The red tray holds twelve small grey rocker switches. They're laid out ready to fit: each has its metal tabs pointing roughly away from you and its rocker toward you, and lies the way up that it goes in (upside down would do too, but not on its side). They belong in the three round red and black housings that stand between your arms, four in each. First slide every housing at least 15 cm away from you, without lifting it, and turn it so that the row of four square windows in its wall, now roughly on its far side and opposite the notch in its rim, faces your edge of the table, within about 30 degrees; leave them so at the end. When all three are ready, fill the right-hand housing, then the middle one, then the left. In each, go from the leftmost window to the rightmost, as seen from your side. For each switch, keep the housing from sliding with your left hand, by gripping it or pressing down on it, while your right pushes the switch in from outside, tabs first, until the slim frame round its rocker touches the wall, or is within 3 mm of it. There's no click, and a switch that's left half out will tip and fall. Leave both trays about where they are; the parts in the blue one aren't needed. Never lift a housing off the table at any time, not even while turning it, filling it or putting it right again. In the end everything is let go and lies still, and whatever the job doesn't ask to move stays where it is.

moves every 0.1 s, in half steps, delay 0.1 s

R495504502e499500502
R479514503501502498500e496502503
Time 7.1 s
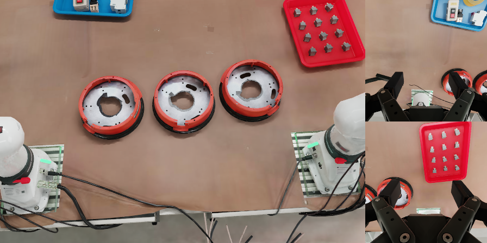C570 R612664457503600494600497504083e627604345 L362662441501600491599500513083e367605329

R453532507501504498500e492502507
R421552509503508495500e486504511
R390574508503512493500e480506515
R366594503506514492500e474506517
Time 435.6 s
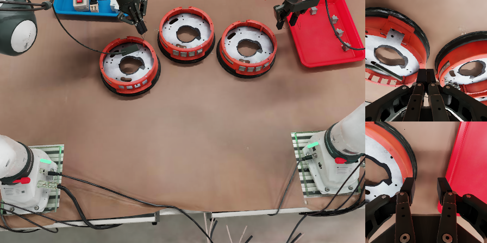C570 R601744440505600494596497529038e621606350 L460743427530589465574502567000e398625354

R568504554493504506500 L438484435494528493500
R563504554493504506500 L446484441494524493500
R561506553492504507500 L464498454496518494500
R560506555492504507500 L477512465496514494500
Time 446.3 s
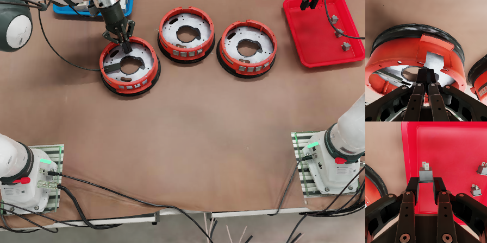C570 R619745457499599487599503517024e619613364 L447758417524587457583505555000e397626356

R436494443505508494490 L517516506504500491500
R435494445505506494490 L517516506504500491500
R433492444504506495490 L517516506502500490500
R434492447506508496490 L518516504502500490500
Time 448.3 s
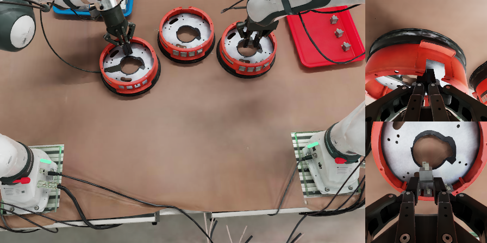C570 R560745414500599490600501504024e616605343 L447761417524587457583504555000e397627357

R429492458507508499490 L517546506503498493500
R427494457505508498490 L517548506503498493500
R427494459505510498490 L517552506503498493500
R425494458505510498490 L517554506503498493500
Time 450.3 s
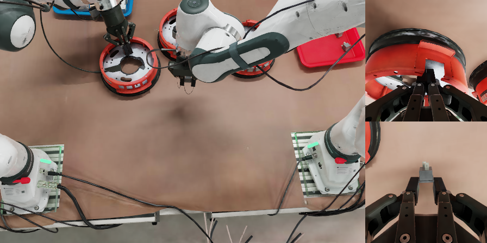C570 R502741373497600495600502491024e598610339 L447761417524587457584504555000e397627357

R396514486503508493490 L515568505503498495500
R392514489503508493490 L515568505503498495500
R392516491505508494490 L515568505503498495500
R391516493504510495490 L515568505503498495500
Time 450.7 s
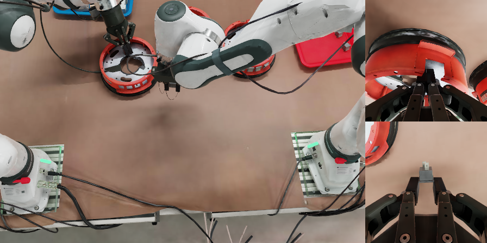C570 R488741368498600496599502489024e590614339 L447761417524587457584504555000e397627357

R389516496504510495490 L515568505503498495500
R388516498505510494490 L515568505503498495500
R389516501505510494490 L515568505503498495500
R387518505505510494490 L515568505503498495500
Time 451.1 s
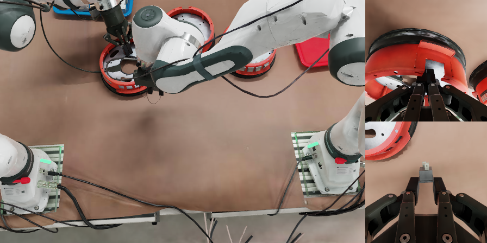C570 R474740365497600497599502486024e581620340 L447761417524587457584504555000e397627357

R385520506505508494490 L515568505503498495500
R387520509505508494490 L515568505503498495500
R386522508505510494490 L515568505503498495500
R385522510505510494490 L515568505503498495500
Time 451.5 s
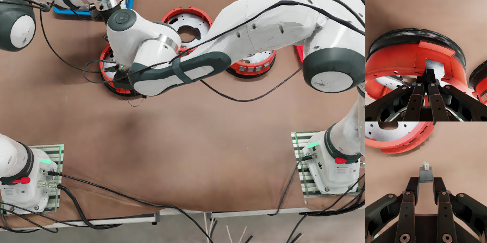C570 R460740362498600496599502484024e572629340 L447761417524587457584504555000e397627357

R387522511507510494490 L515568505503498495500
R392540513507510494490 L515568505503498495500
R400558515509510495490 L515568505503498495500
R425580518509508495490 L515568505503498495500
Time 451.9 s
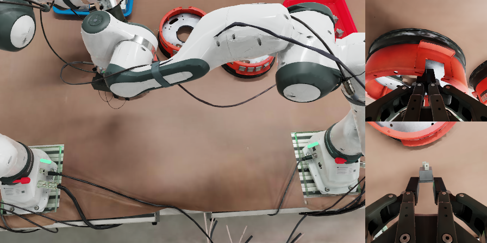C570 R446741361499600496598501482024e562641340 L447761417524587457584504555000e397627357

R449592520509508495490 L515568505503498495500
R472578522506506496490 L515568505503498495500
R484568524506506496490 L515568505503498495500
R490554526508506497490 L515568505503498495500
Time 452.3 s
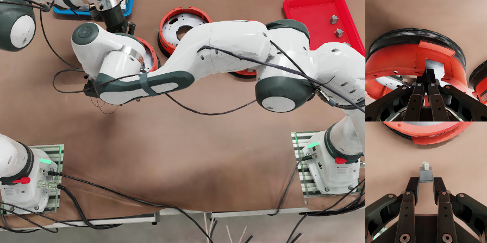C570 R441751361500600497598500481024e557652340 L447761417524587457584504555000e397627357

R491548524507506499490 L515568505503498495500
R490542522507506499490 L515568505503498495500
R492536527507506499490 L515568505503498495500
R492532532507506499490 L515568505503498495500
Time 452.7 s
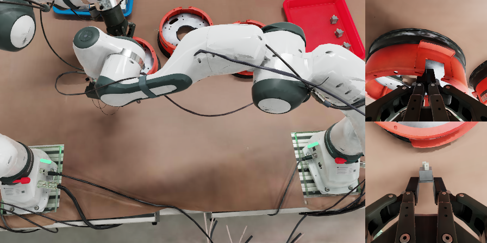C570 R441755362501600497598499481024e556655341 L447761417524587457584504555000e397627357

R492528536506504501490 L515568505503498495500
R491526533506504501490 L515568505503498495500
R493524534506504501490 L515568505503498495500
R495522535504504500490 L515568505503498495500
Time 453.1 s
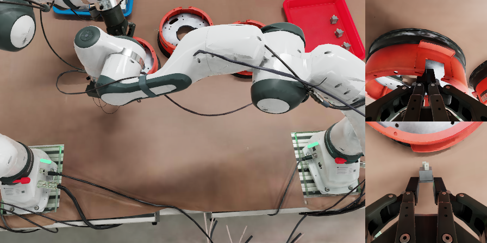C570 R441755363500600498598499480024e556655341 L447761417524587457584504555000e397627357

R495522535 L515568505503498495500
R494522532 L515568505503498495500
R494522528 L515568505503498495500
R492522521 L515568505503498495500
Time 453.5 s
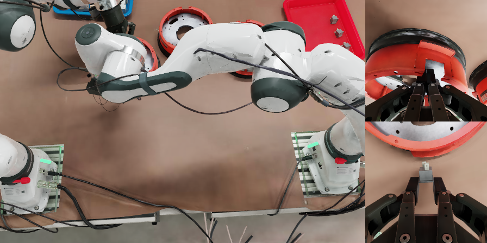C570 R442755366500600498598499479024e556655342 L447761417524587457584504555000e397627357

R493522519 L515568505503498495500
R491522518 L515568505503498495500
R491522518 L515568505503498495500
R494522517 L515568505503498495500
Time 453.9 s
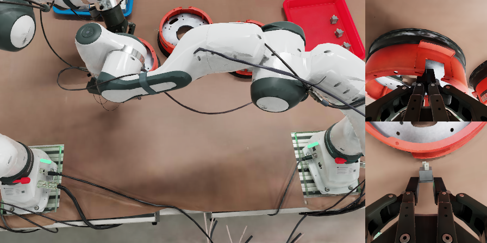C570 R441756366500600498598499479024e555656342 L447761417524587457584504555000e397627357

R496516514 L515568505503498495500
R497508507 L515568505503498495500
L515568505503498495500
R500494500 L515568505503498495500
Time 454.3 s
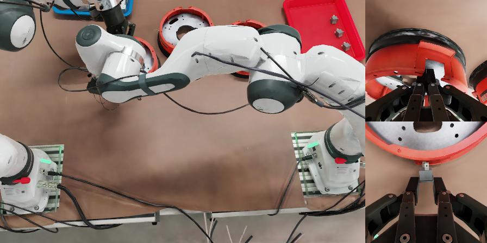C570 R440759368500600500598500479024e554659343 L447761417524587457584504555000e397627357

R504492497 L515568505503498495500
R506494496 L515568505503498495500
R506498496 L515568505503498495500
R509498495 L515568505503498495500
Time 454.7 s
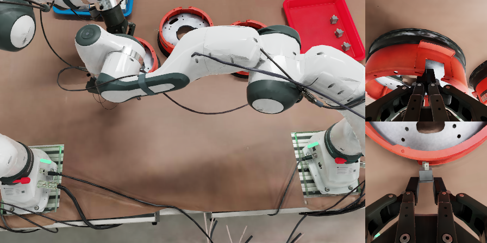C570 R440758368500600500598500479024e554659343 L447761417524587457584504555000e397627357

R506498496 L515568505503498495500
R506496496 L515568505503498495500
R504496495 L515568505503498495500
R504496497 L515568505503498495500
R504496497 L515568505503498495500
R504496497 L515568505503498495500
R504498497 L515568505503498495500
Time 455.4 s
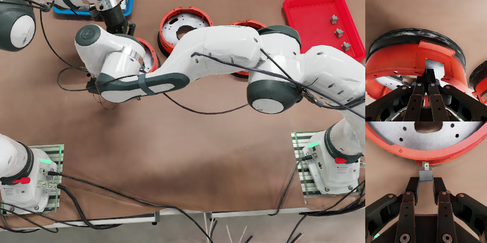C570 R440758368500600499598500478024e554659343 L447761417524587457584504555000e397627357

R504498497 L515568505503498495500
R503500499 L515568505503498495500
R504502500 L515568505503498495500
R504502502 L514568502503498495500
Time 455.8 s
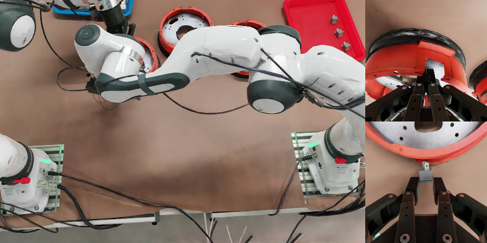C570 R441758368501600499598499478024e555659342 L447761417524587457584504555000e397627357

R505502504 L513568501503498495500
R501500507 L509568500503498495500
R500500509 L508568497503498495500
R499500511 L506568496503498495500
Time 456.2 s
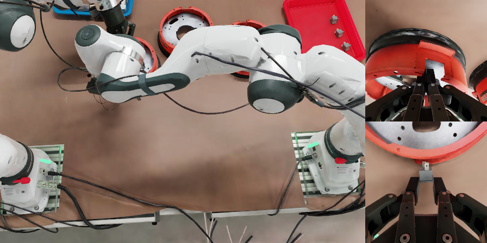C570 R441758368501600500598499478024e555659343 L447761417525587457584504555000e397627357

R500500513 L503568495503498495500
R501500516 L502568492503498495500
R501500516 L500568491503498495500
R501500516 L498568490503498495500
R500500513 L495568487
R500500513 L493568486
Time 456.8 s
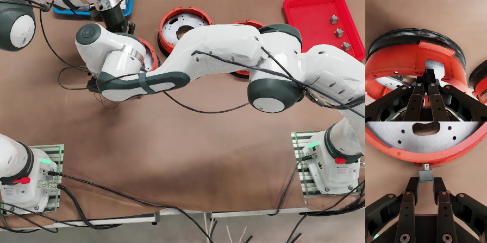C570 R441758369501600500597499478024e555659343 L447761417525587457584503555000e397627357

R500500513 L492568483
R500500513 L492568483
R501500512 L492568483
R499500511 L492568483
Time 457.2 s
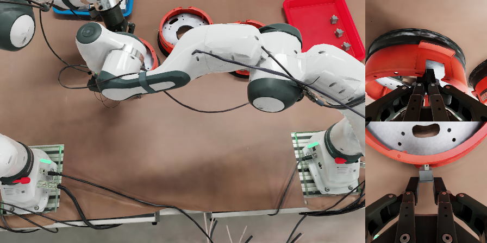C570 R442758370501600500597499477024e555659343 L447761417526586457584502555000e397627357

R500500509 L492568483
R498500508 L492568483
R499502506 L492568483
L492568483
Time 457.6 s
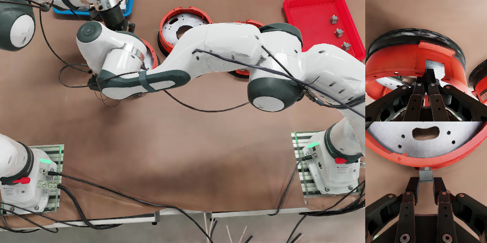C570 R442758371501600500597499478024e555659343 L447761417526586457584502555000e397627357

L492568483
L492568483
R496500498 L492568483
R496500498 L492568483
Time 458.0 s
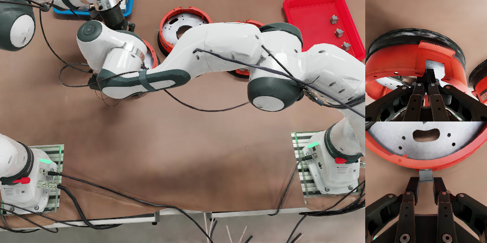C570 R442758371501600500598499479024e555659344 L447761417526586457583502555000e397627357

R496500498 L492568483
R496500498 L492568483
R496500498 L492568483
R496500498 L492568483
R496500498 L492568483
R496500498 L492568483
R496500498 L492568483
R496500498 L492568483
R496502498 L492568483
L492568483
L492568483
L492568483
L492568483
L492568483
R495502497 L492568483
R492502498 L492568483
R489502499 L492568483
R486502502 L492568483
R486504502 L492568483
R488504503 L492568483
R488504503 L492568483
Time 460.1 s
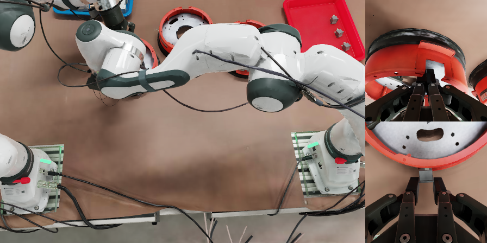C570 R440758371500600500598500479024e554660344 L447761417526586457583502555000e397627357

R487504505 L492568483
R484504506 L492568483
R484506506 L492568483
R483508508 L492568483
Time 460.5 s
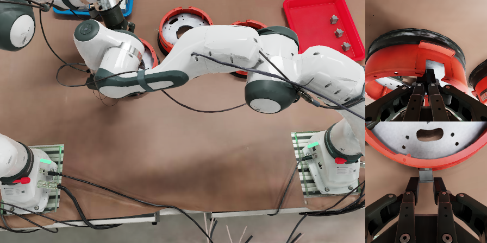C570 R440758371502600500598498479024e554662344 L447761417526586457583502555000e397627357

R481510507 L492568483
R484510506 L492568483
R484512506 L492568483
R484512506 L492568483
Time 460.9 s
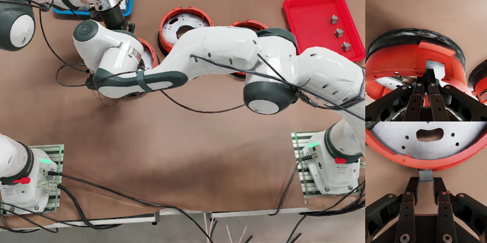C570 R440759371502600499598498478024e553664344 L447761417526586457583502555000e397627357

R484512506 L492568483
R484510506 L492568483
R484508506 L492568483
R484506506 L492568483
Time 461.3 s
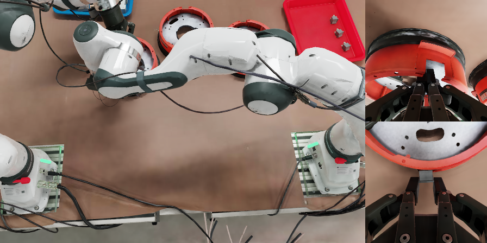C570 R440759371502600499598498478024e553664344 L447761417526586457583502555000e397627357

R484506506 L492568483
R484506506 L492568483
R484506506 L492568483
R484506506 L492568483
R484506506 L492568483
R488504503 L492568483
R490502502 L492568483
R493500501 L492568483
R496500500 L492568483
R498498499 L492568483
R501496498 L492568483
R504494497 L492568483
R508494497501498503490 L492568483
R511494496 L492568483
R513494495 L492568483
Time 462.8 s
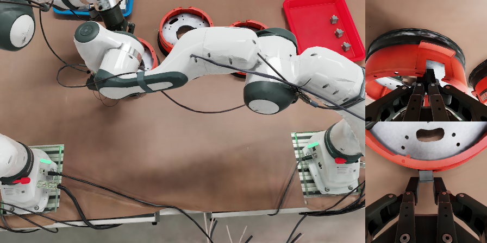C570 R440759371501600500598499479024e554663344 L447761417526586457583502555000e397627357

R513494495 L492568483
R512494497 L492568483
R512494497 L492568483
R512494497 L492568483
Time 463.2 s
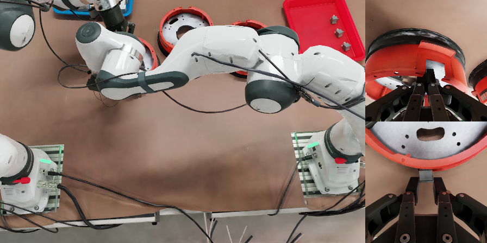C570 R440759371500600500598500479024e554661344 L447761417526586457583502555000e397627357

R512494499 L492568483
R510496498 L492568483
R506498501 L492568483
R503500499 L492568483
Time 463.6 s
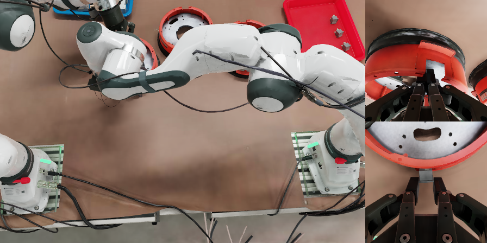C570 R442758371501600500598499479024e555659343 L447761417526586457583502555000e397627357

L492568483
L492568483
R496502500 L492568483
R496502500 L492568483
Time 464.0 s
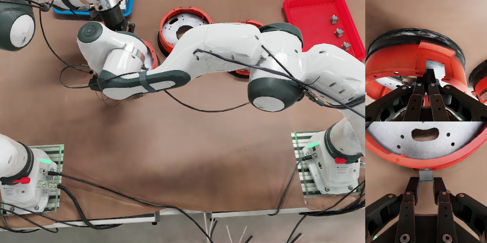C570 R442758371501600500598499479024e555658343 L447761417526586457583502555000e397627357

R496500500 L492568483
R496500500 L492568483
R496500500 L492568483
R497500501 L492568483
R496500503 L492568483
R496500503 L492568483
L492568483
L492568483
L492568483
L492568483
L492568483
R498504499 L492568483
R498504499 L492568483
R500504500 L492568483
R500504500 L492568483
L492568483
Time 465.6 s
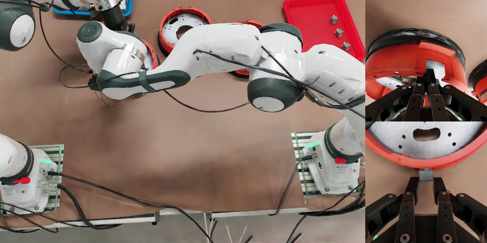C570 R442758371501600500598499479024e555659343 L447761417526586457583502555000e397627357

L492568483
L492568483
L492568483
L492568483
